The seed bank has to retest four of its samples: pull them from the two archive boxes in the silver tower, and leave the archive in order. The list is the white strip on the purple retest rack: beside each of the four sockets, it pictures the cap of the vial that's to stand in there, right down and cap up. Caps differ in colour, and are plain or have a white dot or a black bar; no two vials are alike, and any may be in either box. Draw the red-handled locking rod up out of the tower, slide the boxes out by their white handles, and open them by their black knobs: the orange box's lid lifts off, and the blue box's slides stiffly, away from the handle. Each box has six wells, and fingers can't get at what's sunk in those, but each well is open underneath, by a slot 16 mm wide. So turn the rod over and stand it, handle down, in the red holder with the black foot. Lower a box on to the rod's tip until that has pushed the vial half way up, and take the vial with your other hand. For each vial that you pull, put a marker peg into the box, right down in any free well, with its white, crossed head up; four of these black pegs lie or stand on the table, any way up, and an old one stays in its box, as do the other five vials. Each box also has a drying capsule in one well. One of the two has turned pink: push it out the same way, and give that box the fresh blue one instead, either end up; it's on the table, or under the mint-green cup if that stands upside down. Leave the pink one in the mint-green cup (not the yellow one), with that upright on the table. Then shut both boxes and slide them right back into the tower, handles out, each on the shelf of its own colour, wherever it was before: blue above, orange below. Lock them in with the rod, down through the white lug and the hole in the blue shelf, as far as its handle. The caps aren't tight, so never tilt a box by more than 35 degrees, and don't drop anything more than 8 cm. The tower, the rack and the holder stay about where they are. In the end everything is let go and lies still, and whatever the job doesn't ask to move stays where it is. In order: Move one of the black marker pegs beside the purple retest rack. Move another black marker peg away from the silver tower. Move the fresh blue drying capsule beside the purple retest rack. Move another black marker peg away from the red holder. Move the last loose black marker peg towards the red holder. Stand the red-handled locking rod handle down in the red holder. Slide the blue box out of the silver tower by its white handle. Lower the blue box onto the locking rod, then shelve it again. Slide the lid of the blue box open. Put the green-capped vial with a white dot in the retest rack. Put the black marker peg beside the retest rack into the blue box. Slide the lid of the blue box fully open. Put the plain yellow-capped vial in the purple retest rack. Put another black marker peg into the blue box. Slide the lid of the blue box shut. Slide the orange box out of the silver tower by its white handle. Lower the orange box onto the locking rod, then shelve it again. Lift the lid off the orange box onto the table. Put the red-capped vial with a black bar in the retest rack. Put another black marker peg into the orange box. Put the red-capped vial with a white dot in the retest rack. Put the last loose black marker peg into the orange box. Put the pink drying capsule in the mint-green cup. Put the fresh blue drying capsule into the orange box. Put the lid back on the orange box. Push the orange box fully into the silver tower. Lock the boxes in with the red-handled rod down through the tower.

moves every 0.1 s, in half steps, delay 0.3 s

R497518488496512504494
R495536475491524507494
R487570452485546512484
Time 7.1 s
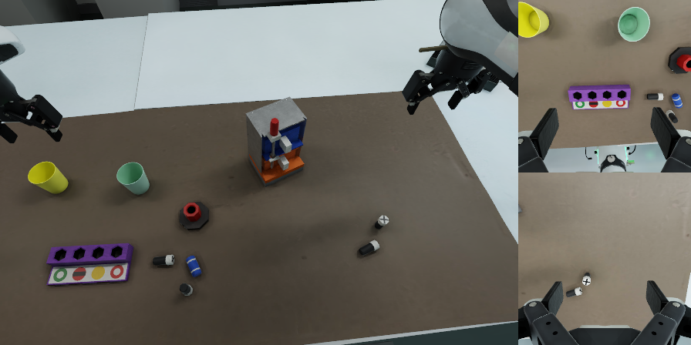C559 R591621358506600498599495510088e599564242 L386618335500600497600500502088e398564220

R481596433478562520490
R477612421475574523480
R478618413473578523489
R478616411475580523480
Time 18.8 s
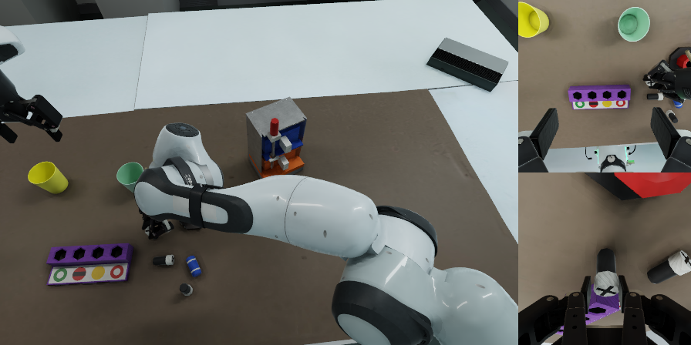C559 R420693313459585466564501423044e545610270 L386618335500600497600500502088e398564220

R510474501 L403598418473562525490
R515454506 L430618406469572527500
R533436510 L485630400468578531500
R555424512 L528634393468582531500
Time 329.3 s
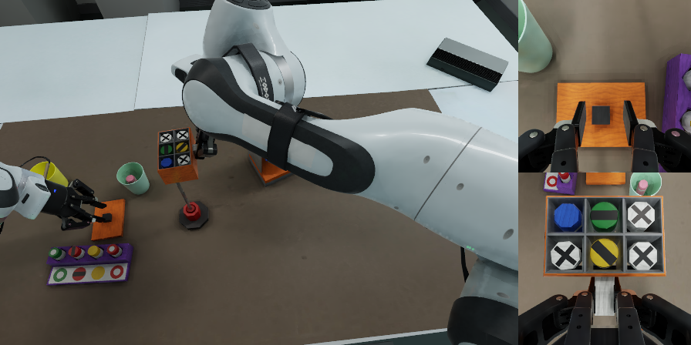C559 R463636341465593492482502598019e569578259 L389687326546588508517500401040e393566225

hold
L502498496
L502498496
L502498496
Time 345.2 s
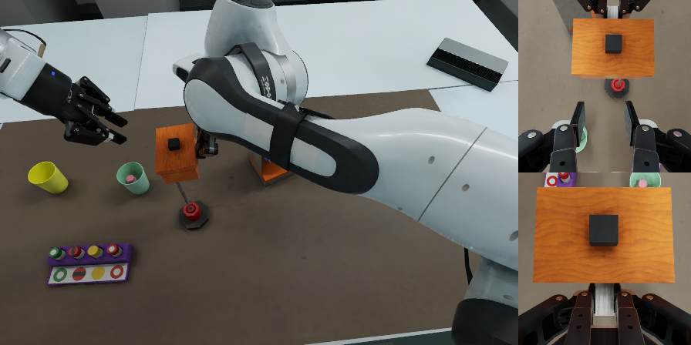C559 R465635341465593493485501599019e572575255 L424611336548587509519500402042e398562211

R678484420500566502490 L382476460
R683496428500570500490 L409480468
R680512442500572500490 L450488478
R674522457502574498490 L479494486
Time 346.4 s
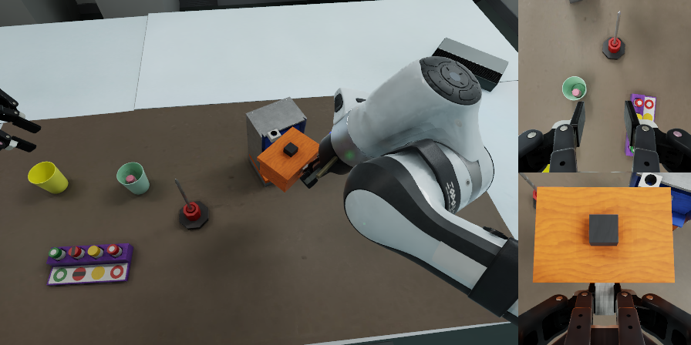C559 R526638327472593524573504568019e606562212 L395606328548587509518500402042e395562209

R511664529505524494490
R502666536502522496490
R495654544502518496490
R489640547500516496490
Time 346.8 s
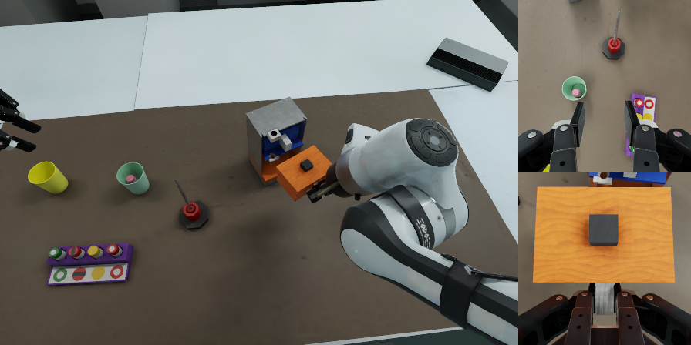C559 R532661328477593530584503554019e602562215 L395606328548587509517500402042e395562209

R478594556500510496490
R469554561502506498490
R468518553
R473500539
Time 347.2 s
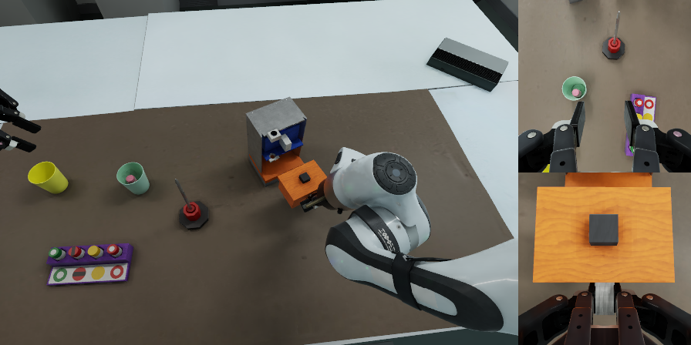C559 R533682333481593532589502546019e596562227 L395606328548587509517500402042e395562209

R481496524
R486498515
R489502509
R489504509
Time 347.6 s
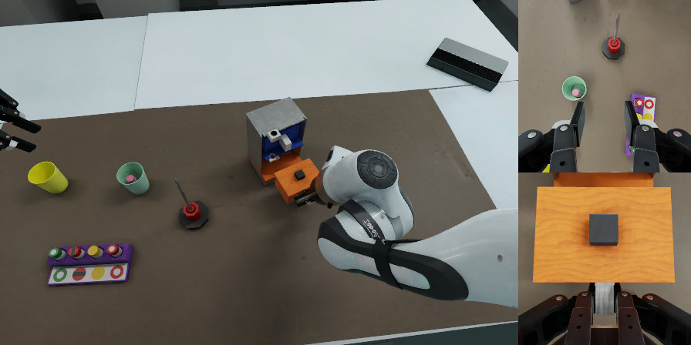C559 R530684338481593532589502545019e592563235 L395606328548587509517500402042e395562209

R491504509
R493504507
R495504507
R497504506
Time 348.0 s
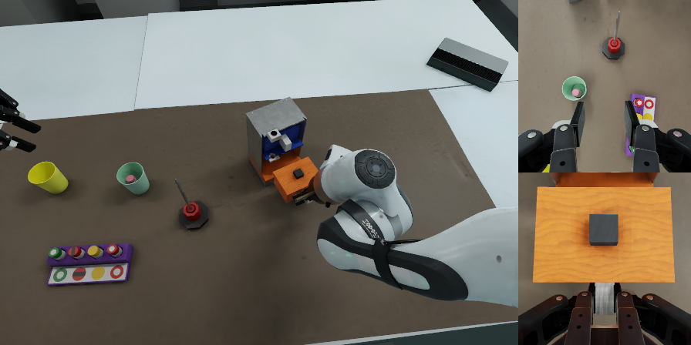C559 R529684339482593533589501545019e592563235 L395606328548587509517500402042e395562209

hold
hold
hold
R502498498
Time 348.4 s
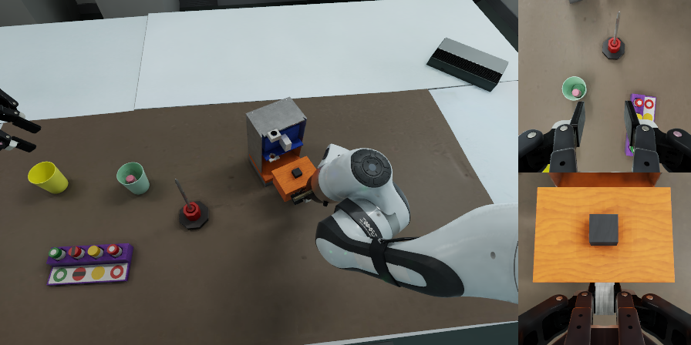C559 R528684340482593533589501545019e592563237 L395606328548587509517500402042e395562208

R502498496
R500502504
R497504512502498500490
R489506527
R483506540
R476508554
R471510561
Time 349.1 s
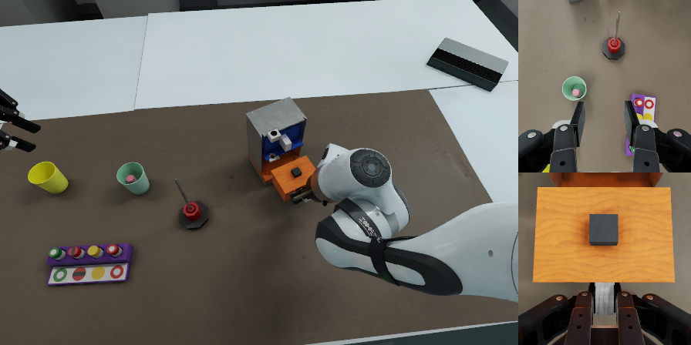C559 R528684341482592534589501546019e591563238 L395605328548587509517500402042e395562208

R469514563
R469514563
R473514559
R478512554
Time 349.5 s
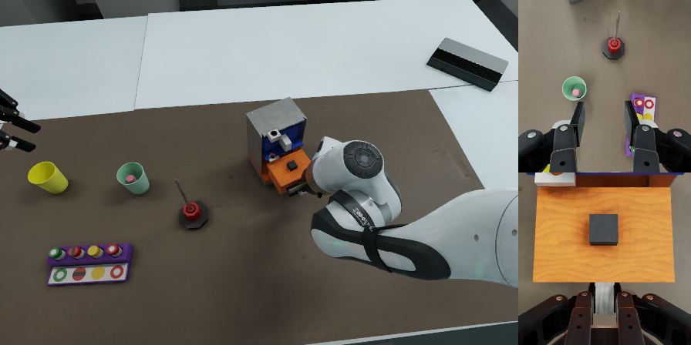C559 R524685348481592535589501546019e589565244 L395605328548587509517500402042e395562208

R485510543
R488508533
R491506525
R494504521
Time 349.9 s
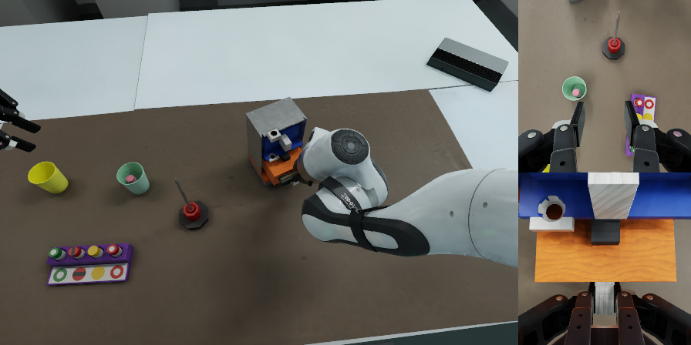C559 R520686356480592535589502546019e587568251 L395605328548587509517500402042e395562208

R496504514
R501504508
R504504502496500496514
R504502498496500496511
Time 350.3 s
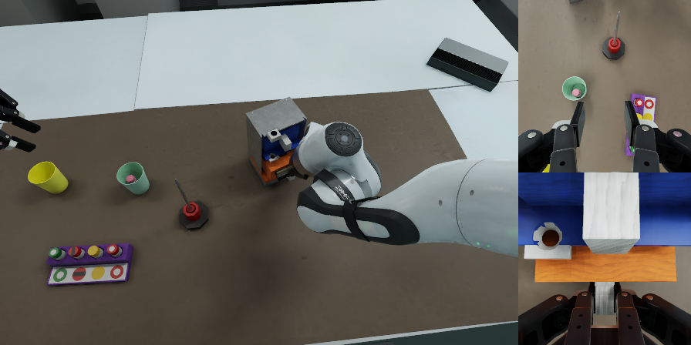C559 R518687359480592535589502546019e586569254 L395605328548587509517500402042e395562208

R504502498496500496511
R504504496
R505506494
R505508494
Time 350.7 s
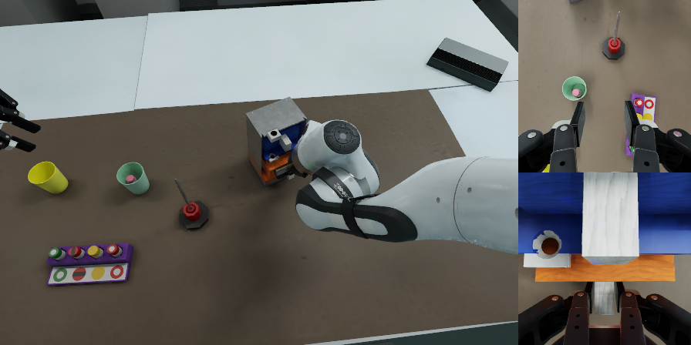C559 R518686360480592535589502546031e586570255 L395605328548587509517500402042e395562208

R503508494
R500506496
R500504498
hold
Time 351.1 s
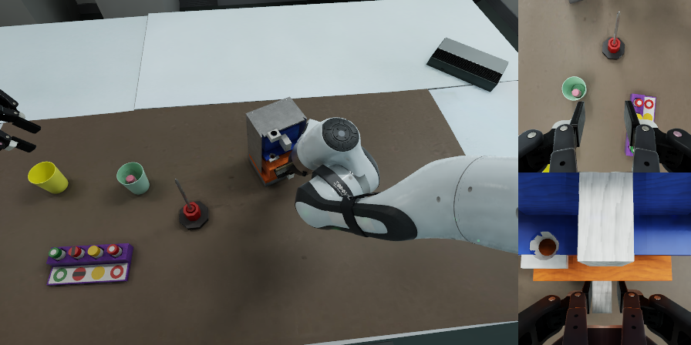C559 R519686360482592534589501546030e586570255 L395606328548587509517500402042e395562208

hold
R495504506515502508500
R492504513528502515500
R486508521534502518507
R484512520532500520507
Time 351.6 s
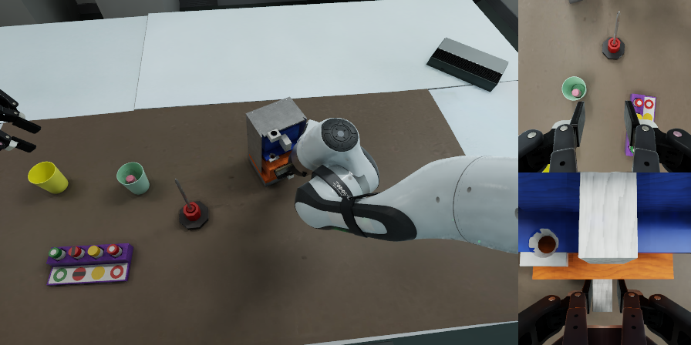C559 R519687360482592535589500546030e585570255 L395606328548587509517500402042e395562208

R481508524526500517508
R479504528522498515500
R479500526515498510500
R479496524509498507500
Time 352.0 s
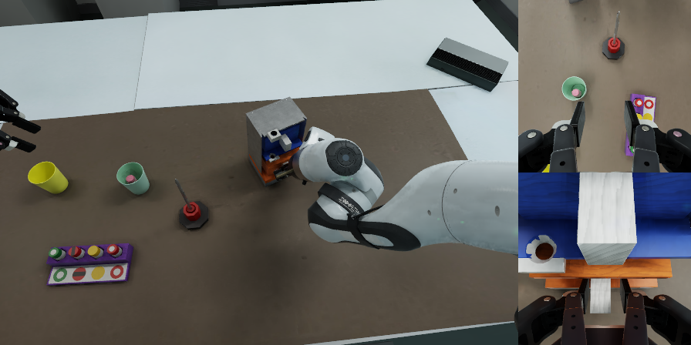C559 R517688364476583550589499545037e583571256 L395605328548587509517500402042e395562208

R479492526505498507500
R481490528505500507500
R485490524503500506500
R488492519503500506500
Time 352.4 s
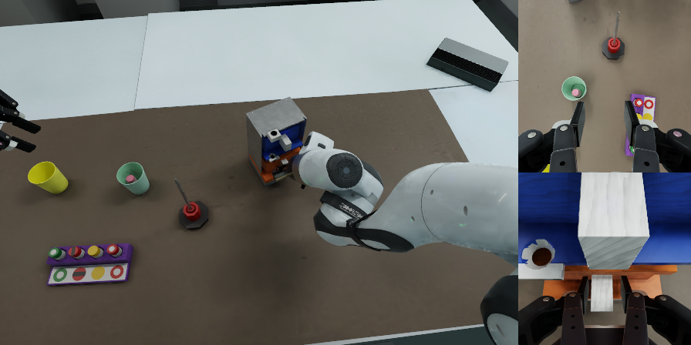C559 R515689366474580554589499545038e578573258 L395606328548587509517500402042e395562208

R490494513
R493494511
R493494509
R493494509
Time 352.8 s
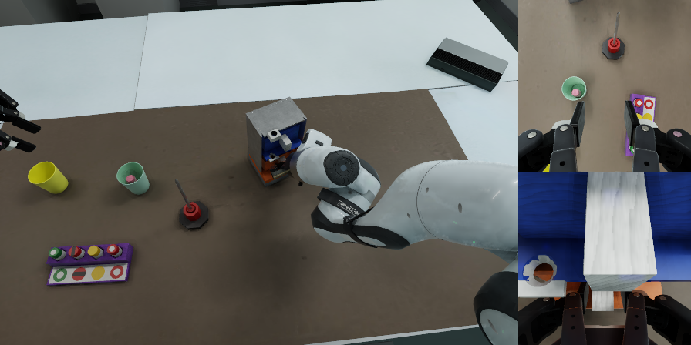C559 R514689368474580554589499545038e578574259 L395606328548587509517500402042e395562208

R495494509
R495496507
R498496504
hold
hold
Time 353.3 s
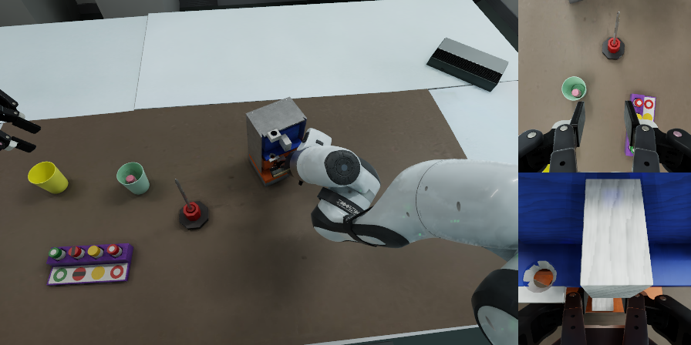C559 R514688369472579555589500545038e578574259 L395606328548587509517500402042e395562208

hold
R508494483
R516492466
R529488443
R539486420
R548486397494502495500
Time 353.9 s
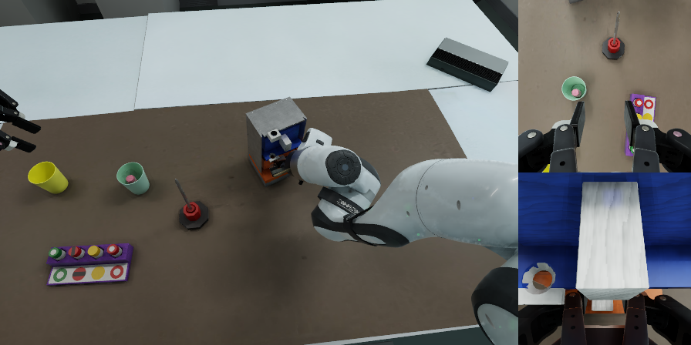C559 R514688369471578555589501545038e578574258 L395606328548587509517500402042e395562208

R554482383491504495500
R563482354482510496500
R574486331476516495500
R560490308465524492500
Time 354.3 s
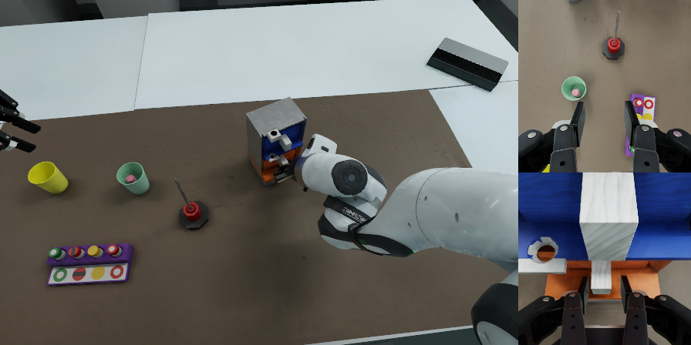C559 R517687363473578557589499545038e578571253 L395606328548587509517500402042e395562208

R541492295457530491500
R489490295451532488500
R450490299447534488500
R414494317455538489500
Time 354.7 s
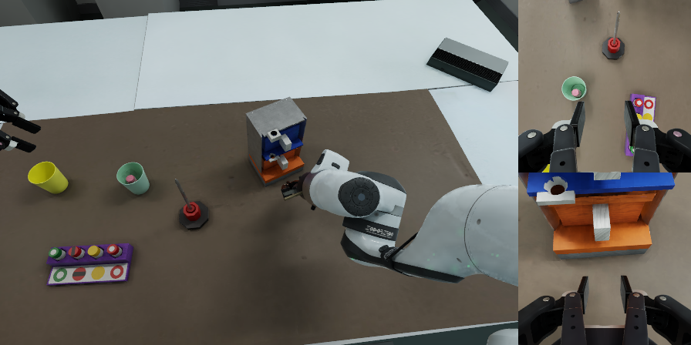C559 R524685344482584551594499535038e587565242 L395606328548587509517500402042e395562208

R398500337467538486500
R391504381502538486500
R426510425510526487500
R425516453532526485500
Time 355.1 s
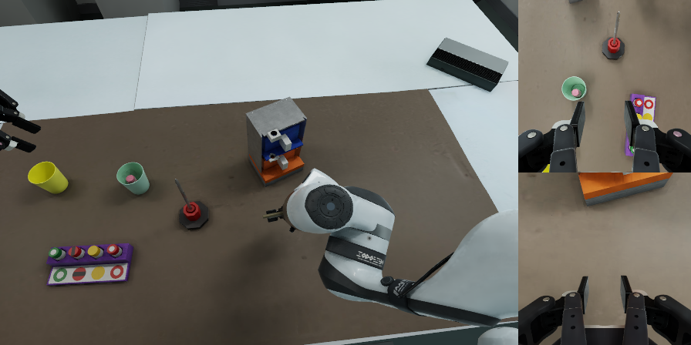C559 R511682319493594535599501517038e596563237 L395606328548587509517500402042e395562208

R424516475552526484500
R408508481570530484500
R390504479580530483500
R379500484586530484500
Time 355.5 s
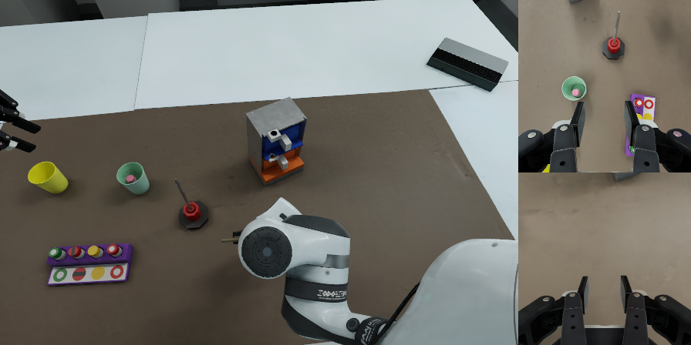C559 R496681309501589546600497502038e585564233 L395606328548587509518500402042e395562208

R364496509588528484500
R353494532588528486500
R346490561582526487500e293668460
R342488581578524487500e305700476
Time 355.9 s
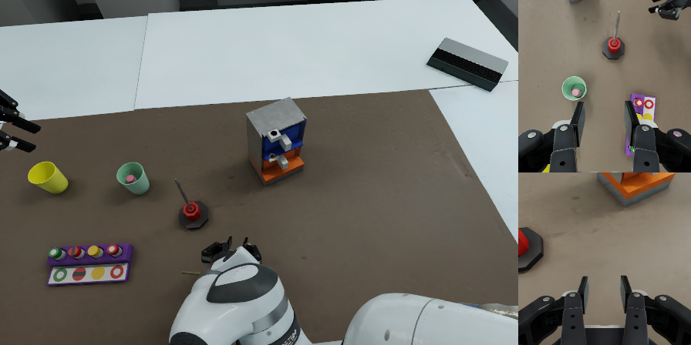C559 R479681304515564575599494486038e564572228 L395606328548587509518500402042e395562208

R353486590570522490500
R365486593563520491500
R413488589545514493500
R457486582531510493500
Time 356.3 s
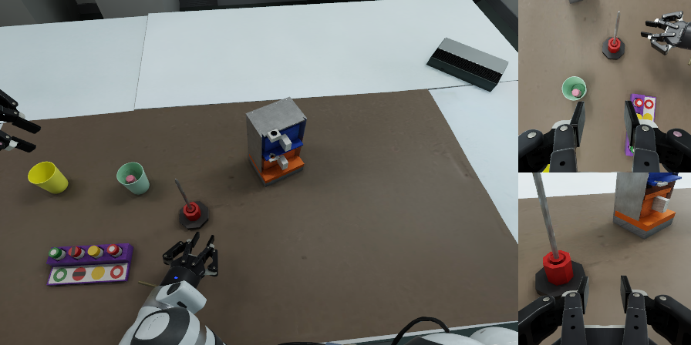C559 R457682311526533591596497473038e538594223 L395606328548587509518500402042e395562208

R486474555519506494500
R501456530513504493500
R503446510509504493500
R502446498509502493500
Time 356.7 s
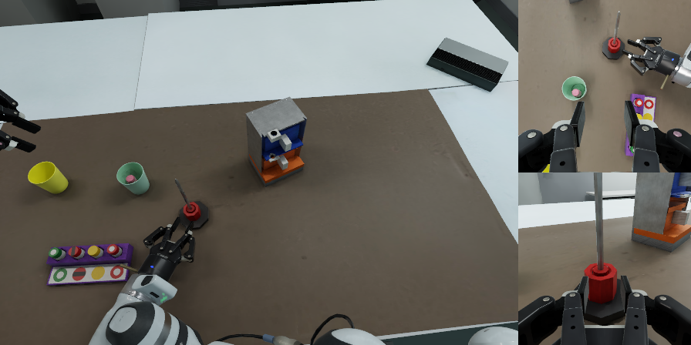C559 R446688323531519593595501468038e525615225 L395606328548587509518500402042e395562208

R506452497507502491500
R508456497507502491500
R508462497507502493500
R506472497505502494500
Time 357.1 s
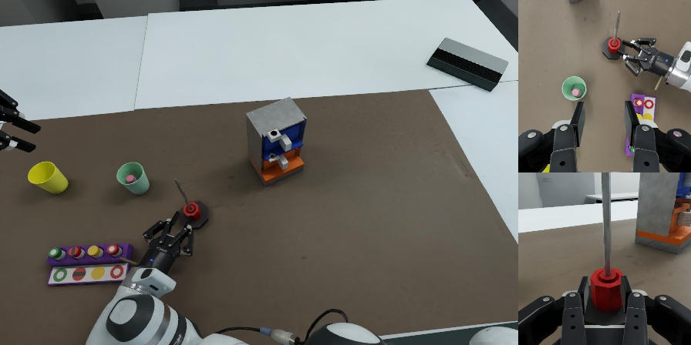C559 R446686324532518593595502468038e524618227 L395606328548587509518500402042e395562208

R506482499
R504492498
hold
hold
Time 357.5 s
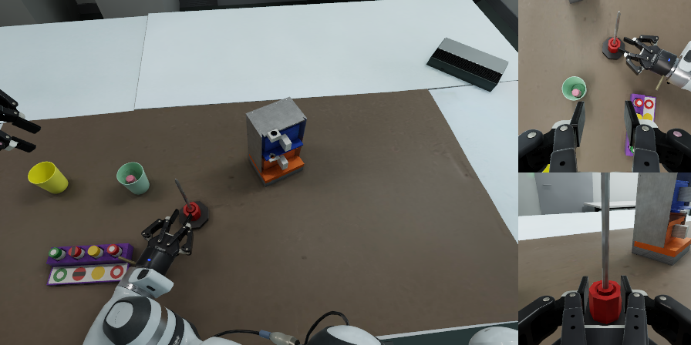C559 R446681324533514593594500467038e525617226 L395606328548587509518500402042e395562208

R504504500
R504504500
R504504500
R504502500
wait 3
